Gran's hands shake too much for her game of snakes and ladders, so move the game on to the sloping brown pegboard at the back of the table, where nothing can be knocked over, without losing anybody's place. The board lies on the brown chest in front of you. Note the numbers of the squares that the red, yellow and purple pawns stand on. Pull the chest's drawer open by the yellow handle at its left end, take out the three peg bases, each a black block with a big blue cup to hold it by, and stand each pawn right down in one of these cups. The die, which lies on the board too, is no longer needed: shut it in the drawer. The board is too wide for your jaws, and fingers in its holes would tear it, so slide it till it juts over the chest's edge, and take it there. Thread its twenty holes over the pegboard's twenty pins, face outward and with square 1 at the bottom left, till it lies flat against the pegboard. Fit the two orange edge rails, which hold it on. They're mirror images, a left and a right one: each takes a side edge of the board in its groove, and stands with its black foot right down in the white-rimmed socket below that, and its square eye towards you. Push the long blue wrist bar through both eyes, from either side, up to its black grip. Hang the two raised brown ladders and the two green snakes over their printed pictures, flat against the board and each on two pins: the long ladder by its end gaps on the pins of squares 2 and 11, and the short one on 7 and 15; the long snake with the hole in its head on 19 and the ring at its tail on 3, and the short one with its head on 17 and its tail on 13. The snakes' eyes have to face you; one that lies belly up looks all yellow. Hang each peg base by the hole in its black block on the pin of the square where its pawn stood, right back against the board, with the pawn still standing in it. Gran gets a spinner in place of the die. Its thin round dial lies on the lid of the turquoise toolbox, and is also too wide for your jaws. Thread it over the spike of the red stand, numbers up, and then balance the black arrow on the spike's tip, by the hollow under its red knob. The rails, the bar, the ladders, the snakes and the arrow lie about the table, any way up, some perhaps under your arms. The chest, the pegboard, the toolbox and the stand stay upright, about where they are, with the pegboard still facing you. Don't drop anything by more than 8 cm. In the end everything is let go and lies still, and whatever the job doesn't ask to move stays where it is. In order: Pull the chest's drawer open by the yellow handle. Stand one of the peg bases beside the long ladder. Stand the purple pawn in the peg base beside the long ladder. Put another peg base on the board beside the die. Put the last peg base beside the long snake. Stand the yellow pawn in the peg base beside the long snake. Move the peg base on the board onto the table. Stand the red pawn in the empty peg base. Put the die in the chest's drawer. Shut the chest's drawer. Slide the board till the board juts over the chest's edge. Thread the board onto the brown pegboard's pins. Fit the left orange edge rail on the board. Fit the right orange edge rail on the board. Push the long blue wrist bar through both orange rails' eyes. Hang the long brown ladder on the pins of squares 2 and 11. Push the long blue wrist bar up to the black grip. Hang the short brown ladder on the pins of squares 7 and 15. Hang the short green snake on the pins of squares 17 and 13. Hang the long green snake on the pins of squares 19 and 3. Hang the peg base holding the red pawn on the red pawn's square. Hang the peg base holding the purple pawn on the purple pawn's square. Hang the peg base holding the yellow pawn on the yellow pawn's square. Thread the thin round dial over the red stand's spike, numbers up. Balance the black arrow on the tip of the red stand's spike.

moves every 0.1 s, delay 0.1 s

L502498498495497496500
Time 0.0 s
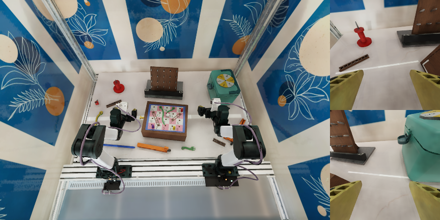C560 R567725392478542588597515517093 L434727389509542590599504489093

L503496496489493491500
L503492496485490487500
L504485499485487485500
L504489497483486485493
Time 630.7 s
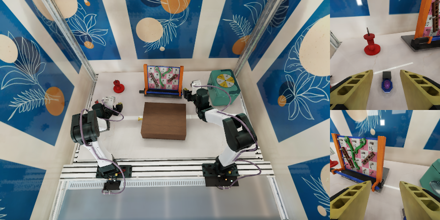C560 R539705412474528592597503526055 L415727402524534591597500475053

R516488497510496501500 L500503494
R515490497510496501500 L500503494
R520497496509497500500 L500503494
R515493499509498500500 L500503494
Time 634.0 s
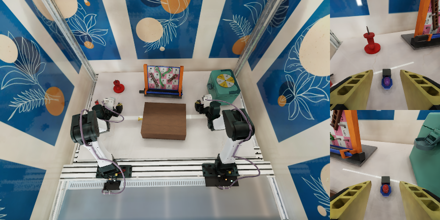C560 R560731404477538590597503524055 L415728401523534591597502475053

R499494505503499500500
R499495504
R500495504
R500495504
R500495504
R499495504
R499495504
R500495504
R499495504
R500496504
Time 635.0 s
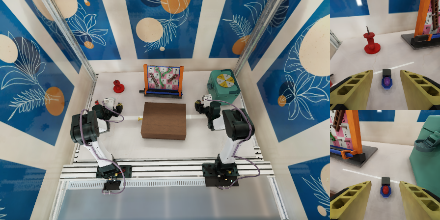C560 R560731405476537590597502525055 L415728401523534591597502475053

R500496504
R499499505503500500500 L500503501501500500500
R499503507504500501500 L500507502
R499505508505500501500 L499511503502499500500
R499504508505499501500 L499514503502499500500
R499500508507499501494 L499513503503499501495
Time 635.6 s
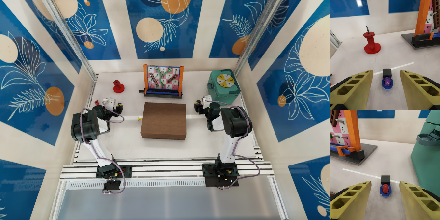C560 R560735405476537590597502525055 L415730401523533591597502475053

R499498509508499501494 L499510503504499501495
R499500508506499501495 L499509503503499501500
R499501506505500500500 L499510502
R500502505504500500500 L500512501500499500500
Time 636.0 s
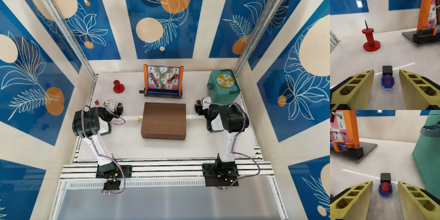C560 R559738406475535590597502526048 L415734401523532592597503475050

R500503504502500500500 L500513499499499499500
R500504503 L500513499498499499500
R500503503501500500500 L500512499497499499500
R500502503 L500510499497499499500
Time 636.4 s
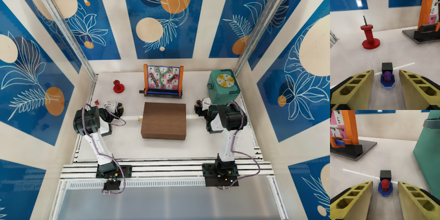C560 R560741405475535590597502526048 L415737401523532592597503475050

R500503503500500500500 L500510499497499499500
R500504503 L500513498497499499500
R500505502500500500500 L500515497496499498500
R500503503 L500512498497499499500
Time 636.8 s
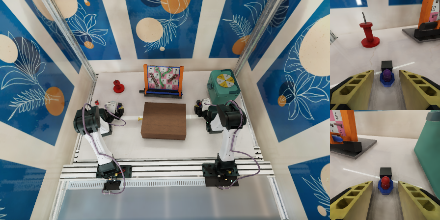C560 R560743405475536590597502526048 L415739401523533591597502474050

R500499504 L500507499
R500497504 L500505500
R500497504 L500505500
R500497504 L500505500
R500497504 L500505500
R500497504 L500505500
R500497504 L500505500
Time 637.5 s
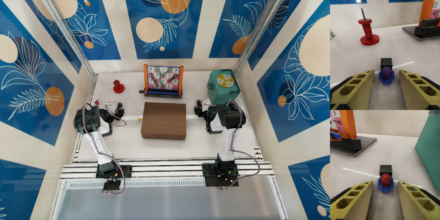C560 R560744405475537589597503526048 L415741400523535591597501474050

R500497504 L499503500
R499497504 L499502500
R499497503
R499498502
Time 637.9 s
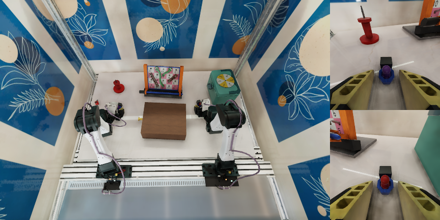C560 R560744405475537590597503526048 L415741400524535591597501474050

hold
hold
hold
R499499501500500500460 L500501500499499500460
R500499501500500500460 L500501501499499500460
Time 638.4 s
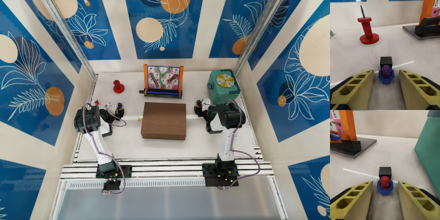C560 R560744406475536590597502526038 L415742400523535591597501475039

R500500500500500500473 L500501501500499500471
R500500500499500500472 L499501500499499500472
R500500500499500500472 L499501500500499499472
L500501500499499499472
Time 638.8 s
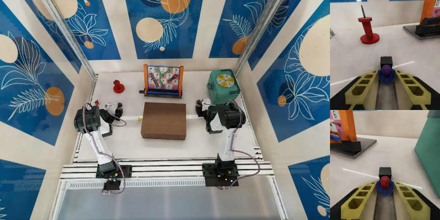C560 R560743406475536590597502526028 L415742400523535591597501475028

hold
hold
hold
hold
hold
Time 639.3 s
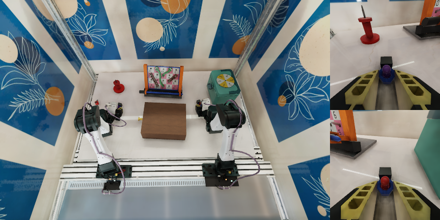C560 R560743406475536590597502526028 L415742400523535591597501475028

hold
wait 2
R499486506504500500490 L497487507504500501490
R498472512508500501490 L496473513508500503490
R496452520510501502490 L497452522511499503490
